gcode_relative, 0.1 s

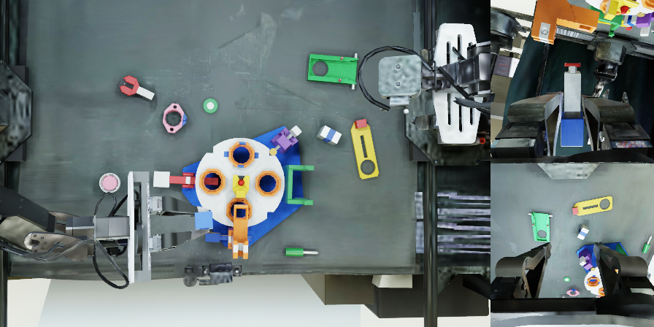R -6 -292 242, 0 10 -100, -100 1 0, 57. L -190 34 242, 1 -95 -31, 98 8 -20, 18. Camera -122 0 852, 3 -6 -100, 0 -100 6

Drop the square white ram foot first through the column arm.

T1 G91 G1 X0.0 Y0.0 Z0.0 A0.0 B0.0 C0.0 S57.8
T2 G91 G1 X-1.4 Y-3.1 Z0.0 A-0.7 B-2.6 C-1.5 S0.0
